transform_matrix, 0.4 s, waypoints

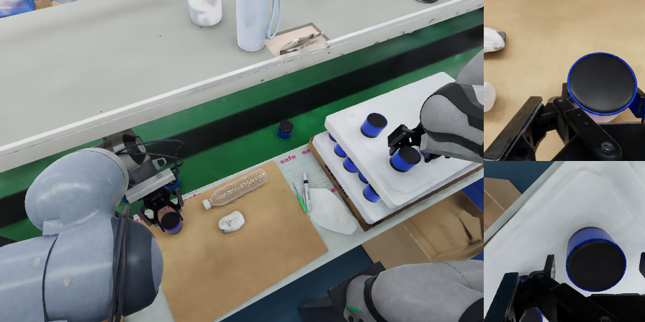R 272 -529 243, -1 1 -100, 64 77 0, 88. L 451 136 42, -71 -10 -70, -16 99 1, 59. Camera 138 40 852, 45 -22 -87, -43 -90 0
right matrix: -0.769 0.639 -0.014 0.272 0.639 0.769 0.006 -0.529 0.015 -0.004 -1.000 0.243; gripper: 0.088
left matrix: -0.685 -0.155 -0.711 0.451 -0.115 0.988 -0.104 0.136 0.719 0.010 -0.695 0.042; gripper: 0.059

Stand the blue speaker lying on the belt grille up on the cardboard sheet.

right matrix: -0.768 0.640 -0.002 0.272 0.640 0.768 0.000 -0.531 0.002 -0.001 -1.000 0.228
left matrix: -0.696 -0.154 -0.701 0.454 -0.110 0.988 -0.108 0.134 0.710 0.003 -0.705 0.031; gripper: 0.019
